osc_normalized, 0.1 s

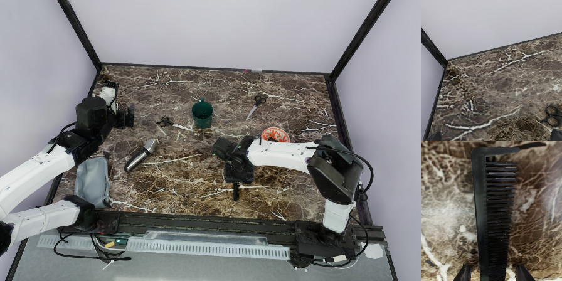R 177 -104 14, -1 -1 -100, -1 -100 1, 39. L 351 321 219, 91 2 -42, -7 -98 -21, 91. Camera -121 -11 866, 48 1 -88, 5 -100 1

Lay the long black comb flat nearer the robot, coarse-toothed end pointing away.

[0.009, -0.001, 0.023, 0.000, -0.003, -0.006, 0.13, 0.000, 0.000, 0.000, 0.000, 0.000, 0.000, -1.00]
